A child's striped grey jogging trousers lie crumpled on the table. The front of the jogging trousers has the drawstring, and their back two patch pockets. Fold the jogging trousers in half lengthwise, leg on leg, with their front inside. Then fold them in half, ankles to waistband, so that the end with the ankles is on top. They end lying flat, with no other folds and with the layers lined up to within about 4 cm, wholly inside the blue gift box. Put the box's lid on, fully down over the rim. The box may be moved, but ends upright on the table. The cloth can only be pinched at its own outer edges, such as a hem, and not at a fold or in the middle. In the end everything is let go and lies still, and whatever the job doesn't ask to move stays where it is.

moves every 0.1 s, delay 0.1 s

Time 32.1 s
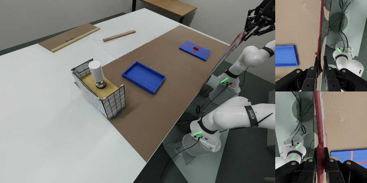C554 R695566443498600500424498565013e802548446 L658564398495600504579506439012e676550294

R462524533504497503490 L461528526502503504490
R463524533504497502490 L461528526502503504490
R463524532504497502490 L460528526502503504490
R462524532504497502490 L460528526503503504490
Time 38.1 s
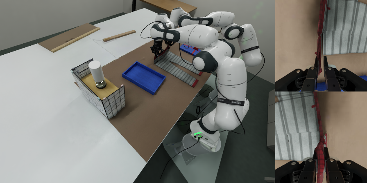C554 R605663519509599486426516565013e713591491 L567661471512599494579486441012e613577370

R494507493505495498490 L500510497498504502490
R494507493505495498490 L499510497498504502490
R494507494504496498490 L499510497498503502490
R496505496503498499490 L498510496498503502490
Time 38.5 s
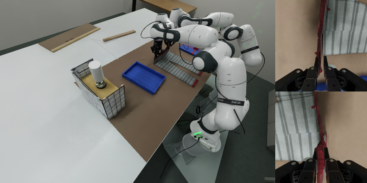C554 R604664517511599489424515563013e712592490 L567661472512599493579486440012e613578371

R498503500 L498510496498503501490
R501503503 L498509496498503501490
R502503503 L499509497498503501490
R502503502 L499509497498503501490
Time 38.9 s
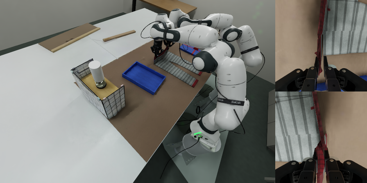C554 R603664517511599492423514562013e711594488 L567661471512599493579486440012e613578371

R501503500 L499509497498503501490
R501503499 L499509497498503502490
R501503498 L499509497498503502490
R500503498 L499509497498503502490
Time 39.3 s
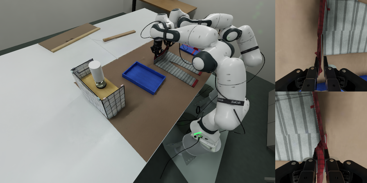C554 R604664518511599492423514563013e711594489 L567661471512599493578486440012e613578371

R500502498 L499509496498503501490
R500502498 L499509496498503501490
R500502498 L499509496498503501490
R500502498499500500523 L499509497498502502522
R500502498499500500523 L499509497498502502522
R501502498499500500523 L499509497498502502522
R500499499500500500512 L499506497499502502515
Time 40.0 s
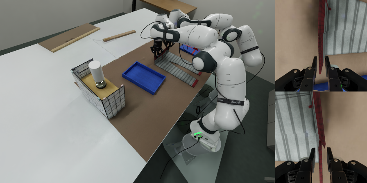C554 R604666517512599491424515563034e710594489 L567663471512599491578485439031e613579371

R499493500
R498489500 L498493500
R498489500 L498492500
R498491501 L499493500
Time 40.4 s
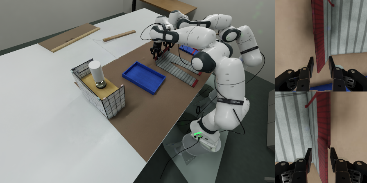C554 R604666517512599490423515562035e710595489 L567664471511599490577485438034e613579372

R499494501 L499495500
R500498500 L501498499
L501500498
R501502500 L502502498
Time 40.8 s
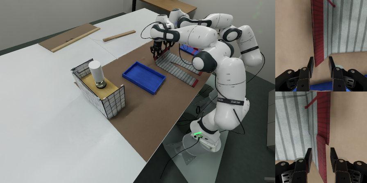C554 R604664517511599491423514563035e711594489 L567663471510599492577487438035e613578371

R501496500501500501500 L501497498
R501490500502500503500 L501492499
R501474500506500507500 L501479500
R504459499509500510500 L501468499
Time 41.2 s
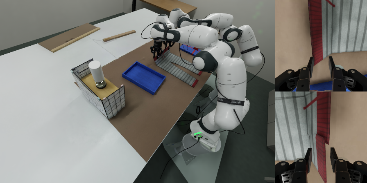C554 R602662517507599492423511563035e713590488 L567661471510599492577488438035e614577371

R518453500510502510505 L505464499499498499505
R533454500509504508505 L509465499498496499505
R537468501507505504505 L510474500498495498505
R547480503504508501500 L514484501499492498500
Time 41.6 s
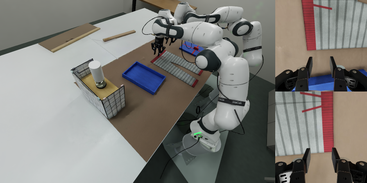C554 R603647518496600500423497563040e721576486 L567652471508599493578489438039e615575370

R552489504503509500500 L516491501499489499500
R556492505501511499500 L520495501499487499500
R558491505500511499500 L522496501499486499500
R558489503500512500500 L523496501500486499500
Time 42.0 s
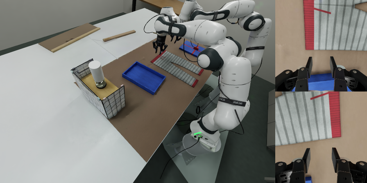C554 R614643520497600503426496567040e731565484 L570650471507599493583490445039e617573369

R557488501499512501500 L522496502501486499500
R543492498499510501500 L516497501501489499500
R543491499498510501500 L516496501501489499500
R544491500498511502500 L517496502501488500500
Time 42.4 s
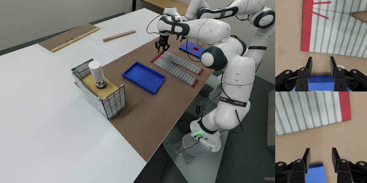C554 R629639522499600503432497573040e742556480 L575649471507600493588491454039e620570367

R548490502498512502500 L519496503501487500500
R538492501499510502500 L516497503501489499500
R540491500499510502500 L517497503502489499500
R541490499498511502500 L517497503502488500500
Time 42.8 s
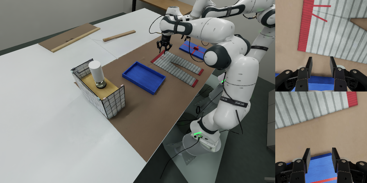C554 R641636524500600503438497578040e751551477 L579648472506600494592493462039e622567366

R546489500498512502500 L519496503502487500500
R536491500498510502500 L517496502501489499500
R538490500498510502500 L518496502501489499500
R541489500498510502500 L518496503501488499500
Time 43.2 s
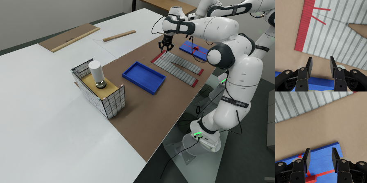C554 R651633525500600503444498583040e759547473 L583647472504600495595495470039e624565365

R546488501498511502500 L519496504502487500500
R537490499498510502500 L516497504502489500500
R539489498498510502500 L517497504502489500500
R542489497497511501500 L518496504501488499500
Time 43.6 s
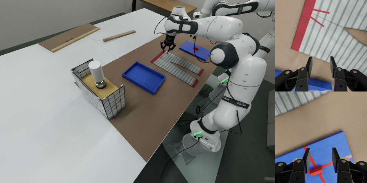C554 R662629527500600503450497586040e767545469 L587647473503600497598497479039e626563364

R547488499497512501500 L520496504501487499500
R538490497497510501500 L516496504501490499500
R539489497497510501500 L518497505502489499500
R542488497497511500500 L520498506502487500500
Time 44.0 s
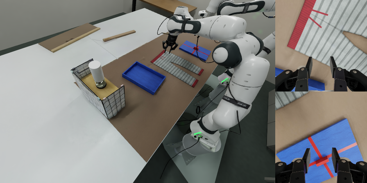C554 R672626529500600503456497590040e774544464 L591646473502600497599498488039e629561363

R547487499497512500500 L523498507502486500500
R550485500497513501500 L526499508502485500500
R551484501497514501500 L527500509501484500500
R551484500497514501500 L527501509501484500500
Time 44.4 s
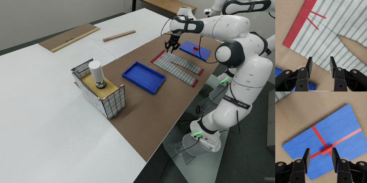C554 R685622531501600503465498594040e782543459 L597646474500600498600500500039e631560362

R550484500497514501500 L528503510501483499500
R549485501497515501500 L529504511502483499500
R548485501498515501500 L529505512502483500500
R548485503498515501500 L531507513501482499500
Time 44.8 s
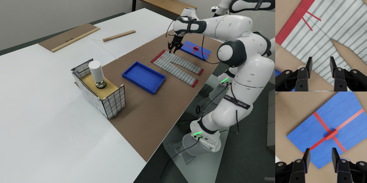C554 R698618533501600501475499597040e788544454 L603648476500600499599501513039e633560362

R548485504498515501500 L533508513501482499500
R547485505499515501500 L533508514501482499500
R548485506499516500500 L534510517501481499500
R548485507499517500500 L536512519501480499500
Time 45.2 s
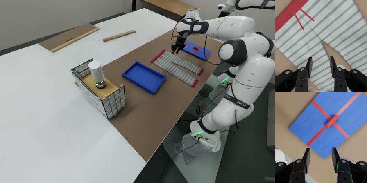C554 R712613536499600500490500599040e795545449 L613650479499600499595501530039e636560363

R547485508500516499500 L535514520501480499500
R547485509500516499500 L537517522501480499500
R547485510500517499500 L537519524501480499500
R546485509500516499500 L536519524501480499500
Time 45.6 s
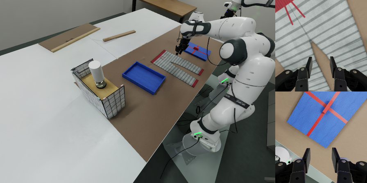C554 R725608540499600500504500600040e798547444 L624654482499600499588502547039e639561366

R546485510499517499500 L537520525501480499500
R545484510499516499500 L536519526501480499500
R542483510499516499500 L534517526501481499500
R531486508500512499500 L525512524501485499500
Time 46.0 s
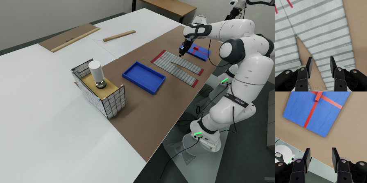C554 R737605543499600500517500599040e800548441 L634659485499600499580501560039e642562368

R527486507500511499500 L521510524501487499500
R523487506499510499500 L517508523501488499500
R522488505499509499500 L516508523501489499500
R521488505499508499500 L516508522501490499500
